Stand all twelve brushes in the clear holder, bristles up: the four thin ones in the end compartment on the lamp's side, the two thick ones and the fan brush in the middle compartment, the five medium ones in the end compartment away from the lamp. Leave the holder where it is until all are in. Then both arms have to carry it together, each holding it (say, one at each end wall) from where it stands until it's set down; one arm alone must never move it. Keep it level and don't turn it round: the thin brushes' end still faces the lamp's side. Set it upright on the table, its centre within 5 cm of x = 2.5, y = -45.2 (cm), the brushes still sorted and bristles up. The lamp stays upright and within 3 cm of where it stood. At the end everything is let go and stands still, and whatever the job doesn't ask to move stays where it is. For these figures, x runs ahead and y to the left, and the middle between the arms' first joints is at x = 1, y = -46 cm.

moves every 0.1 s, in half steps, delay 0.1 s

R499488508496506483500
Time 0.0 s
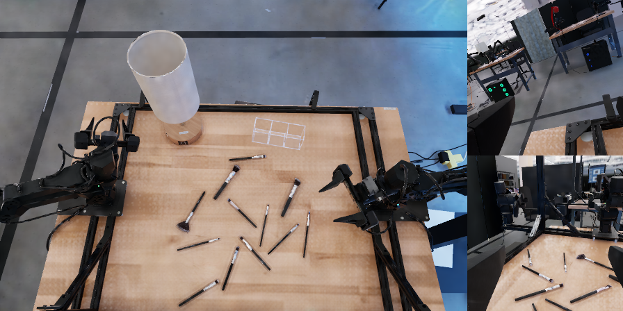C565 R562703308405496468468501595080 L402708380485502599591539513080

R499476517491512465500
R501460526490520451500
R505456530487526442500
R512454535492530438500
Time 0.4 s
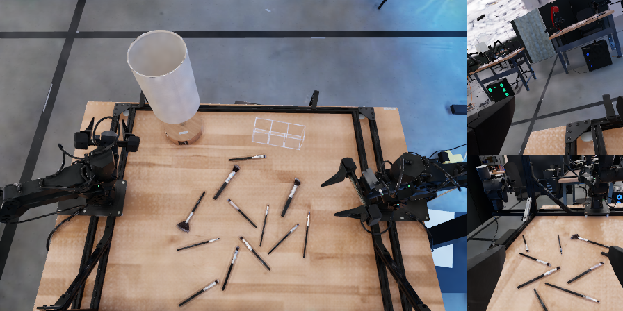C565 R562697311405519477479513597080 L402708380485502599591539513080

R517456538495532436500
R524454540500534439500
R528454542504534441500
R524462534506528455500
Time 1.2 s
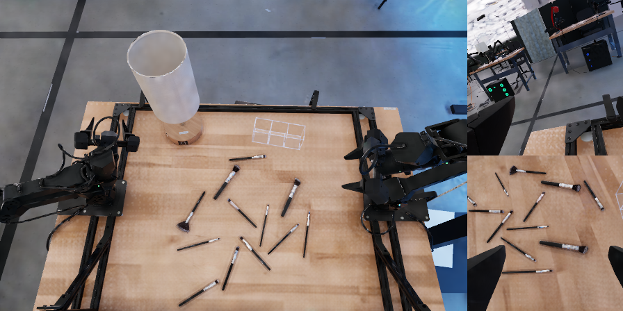C565 R570683324433573509525511596080 L402708380485502599591539513080

hold
hold
hold
hold
L527504495499514493460
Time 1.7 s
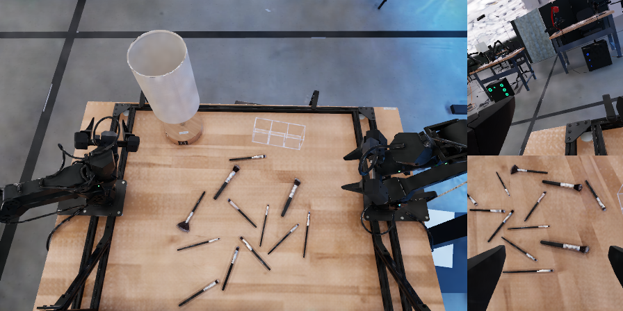C565 R570683323433573508524512596080 L402708380485502599591539513080

L556508489497530484460
L587516473492548475460
L604520458487558472478
L608518442478560471490
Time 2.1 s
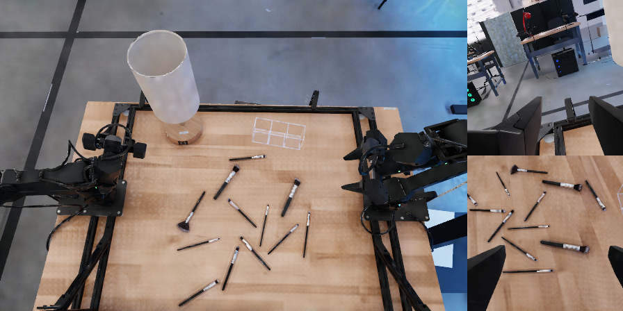C565 R570683323433573508524512596080 L415710376510506599596527489032

L604512431474560475500
L597508419466554482500
L595504411461550491500
L584502404455538499500
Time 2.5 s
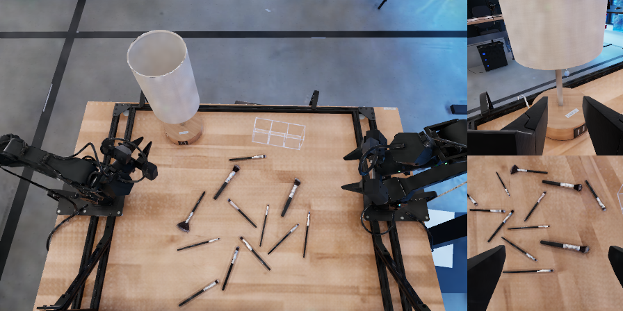C565 R570683323433573508524512596080 L436712362550521584585506448026

L579502398454532508500
L570504395453522516500
L566508393453516522500
L561514390453508528500
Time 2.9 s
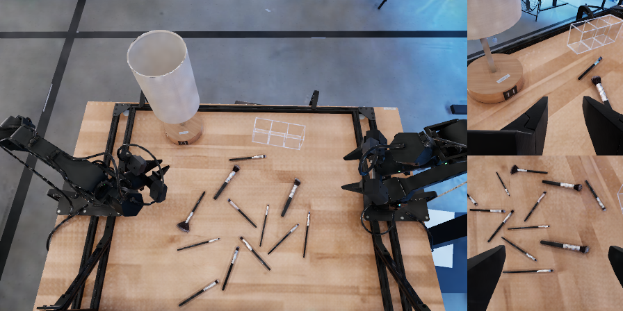C565 R570683323433573508524512596080 L451713341562549562573493432026

L560518388455504531500
L558524392456498535500
L559528394456494535500
L560534395458492536500
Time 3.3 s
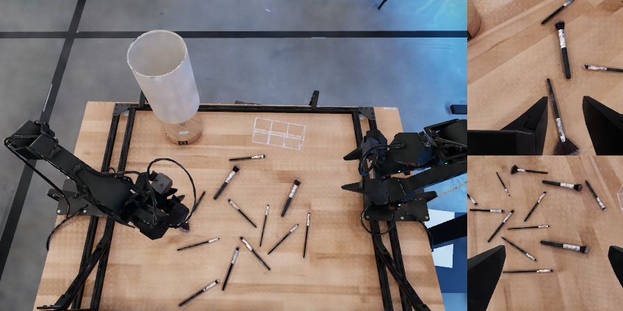C565 R570683323433573508524512596080 L463717319548578541575489435026

L560538398458490536500
L565544404456488538500
L568548407455486536500
L572552415453486535500
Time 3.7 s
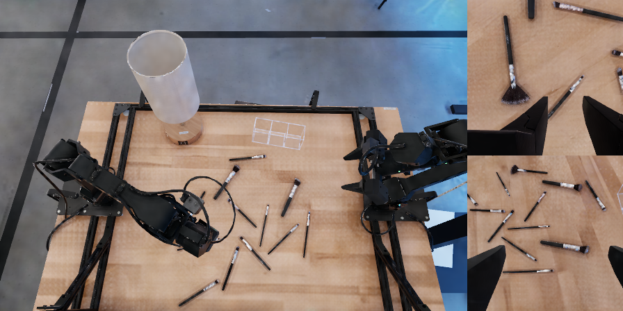C565 R570683323433573508524512596080 L476725299522596518583491445026

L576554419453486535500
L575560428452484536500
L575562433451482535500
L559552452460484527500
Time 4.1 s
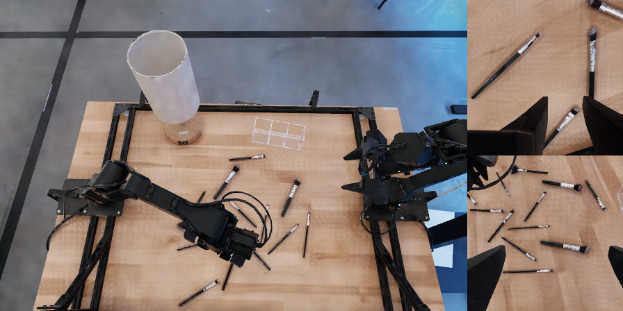C565 R570683323433573508524512596080 L491737283498599486590496457026

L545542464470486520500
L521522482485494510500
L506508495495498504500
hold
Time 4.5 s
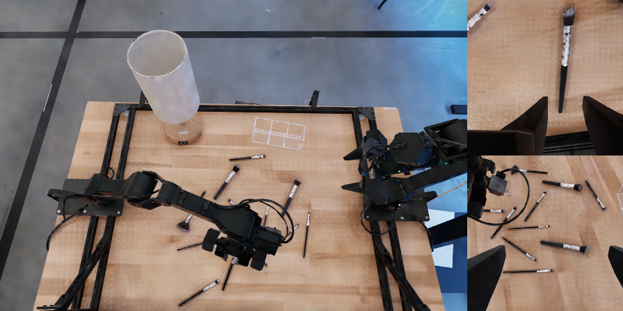C565 R570683323433573508524512596080 L498744277488594468594500465026

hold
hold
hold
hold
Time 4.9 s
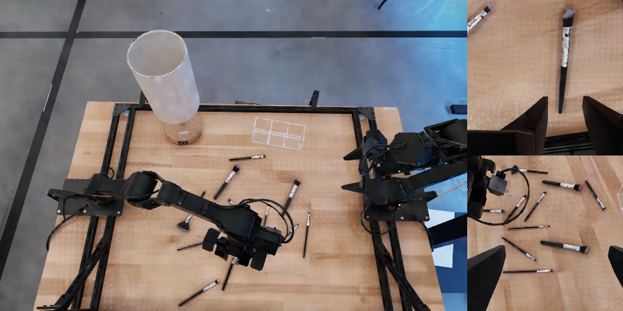C565 R570683323433573508524512596080 L498744277488594469594500465026

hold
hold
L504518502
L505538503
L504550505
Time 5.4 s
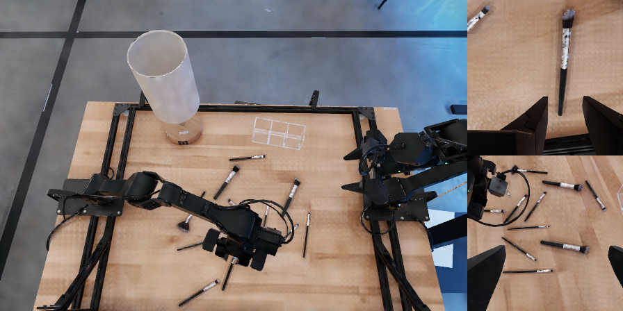C565 R570683323433573508524512596080 L499746277488594469594500465026

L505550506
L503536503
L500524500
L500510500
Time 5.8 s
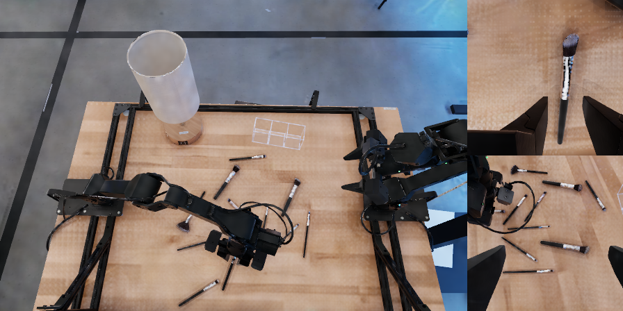C565 R570683323433573508524512596080 L499755278488594469594500465026

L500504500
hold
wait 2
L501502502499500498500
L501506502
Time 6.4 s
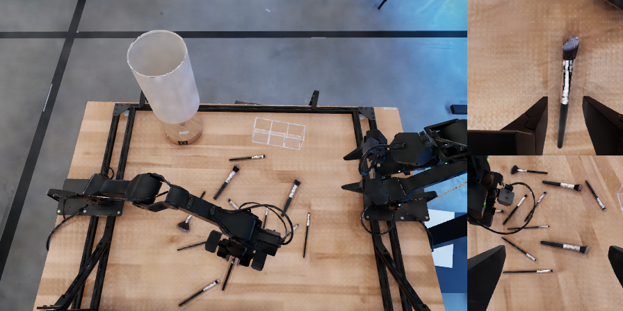C565 R570683323433573508524512596080 L499756278488594469594500465026

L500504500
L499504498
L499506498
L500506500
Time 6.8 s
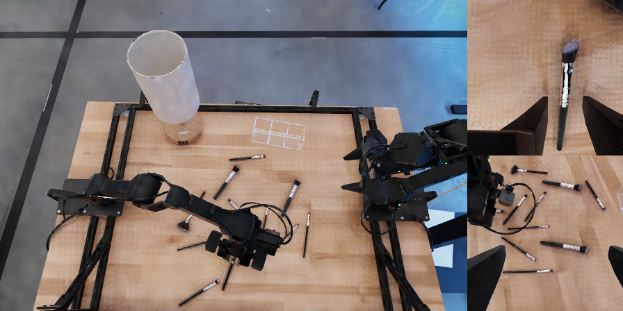C565 R570683323433573508524512596080 L500756278489594469594500465026

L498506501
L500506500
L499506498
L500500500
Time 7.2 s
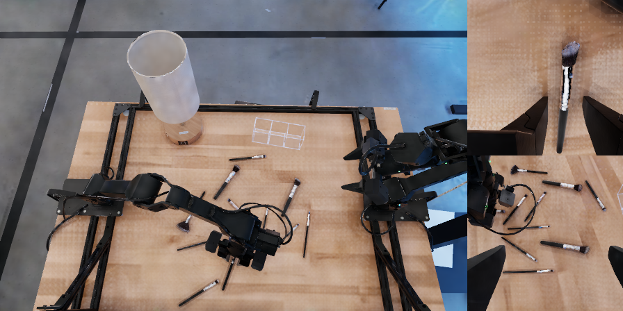C565 R570683323433573508524512596080 L500757278489594468594500465026

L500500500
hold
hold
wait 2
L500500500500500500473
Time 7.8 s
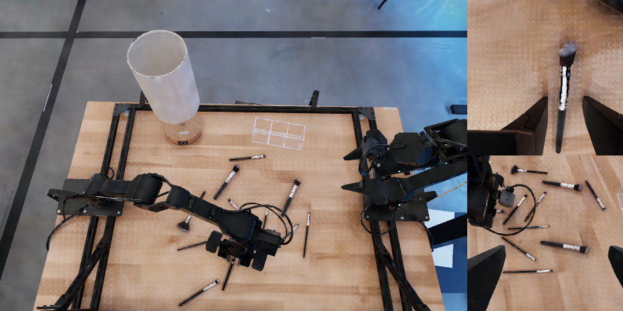C565 R570683323433573508524512596080 L500757278489594468594500465026

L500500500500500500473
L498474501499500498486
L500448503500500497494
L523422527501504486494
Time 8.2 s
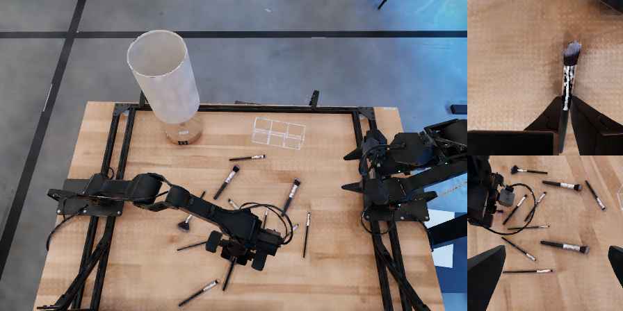C565 R570683323433573508524512596080 L500755278489594468594499465006

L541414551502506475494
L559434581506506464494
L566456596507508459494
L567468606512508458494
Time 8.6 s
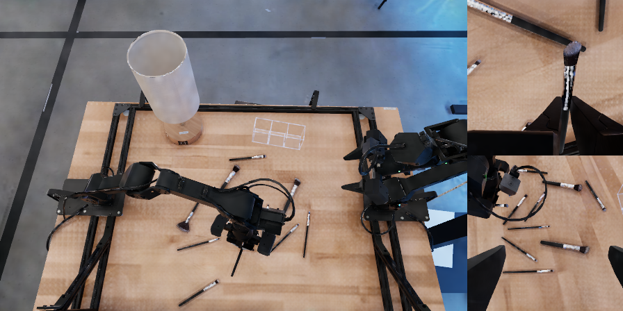C565 R570683323433573508524512596080 L509741289505595470591483461006

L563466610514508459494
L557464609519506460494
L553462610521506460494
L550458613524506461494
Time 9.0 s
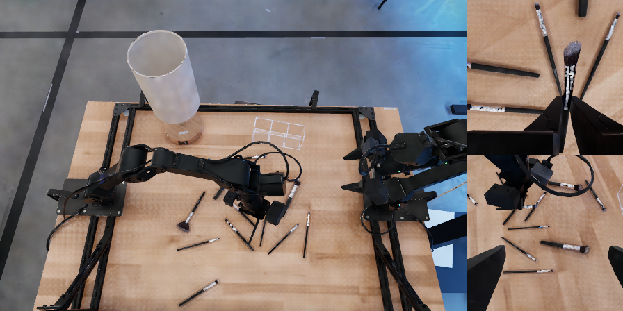C565 R570683323433573508524512596080 L521734311530593478581463454006

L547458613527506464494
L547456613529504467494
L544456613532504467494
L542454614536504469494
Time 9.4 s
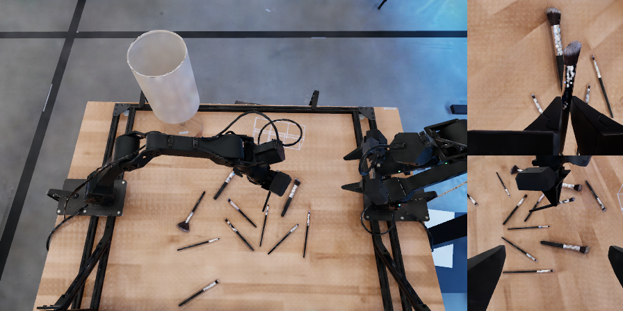C565 R570683323433573508524512596080 L531727334552585493568454443006

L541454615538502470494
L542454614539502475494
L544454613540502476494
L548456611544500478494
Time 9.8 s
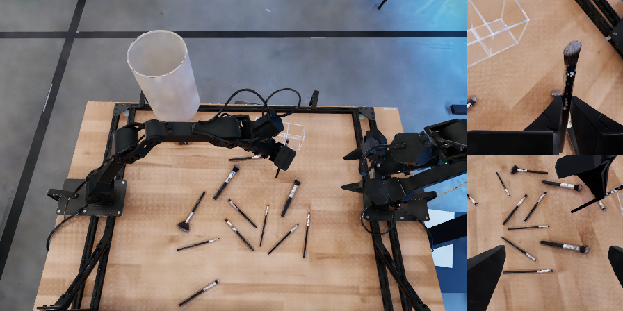C565 R570683323433573508524512596080 L541718357568572512558458430006

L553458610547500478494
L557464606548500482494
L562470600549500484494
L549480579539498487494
